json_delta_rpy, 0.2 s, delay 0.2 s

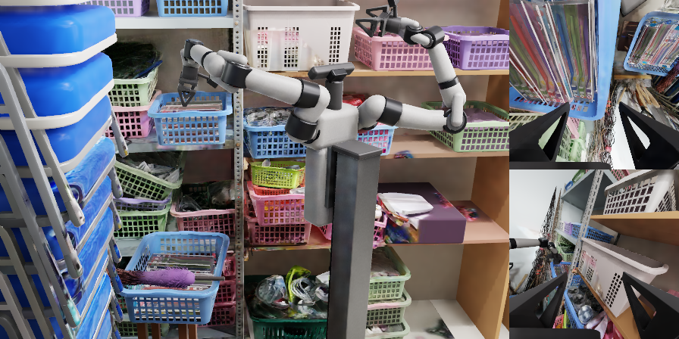R 103 -193 915, 88 43 20, 36 -88 31, 89. L 495 312 613, 23 9 -97, -84 52 -15, 79. Base. Camera -1289 1222 1061, 77 -53 -34, -57 -83 0

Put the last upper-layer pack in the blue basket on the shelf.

{"left": {"position": {"x": -20.4, "y": 21.2, "z": 3.6}, "rotation": {"roll": -0.1, "pitch": -0.3, "yaw": 1.3}}}
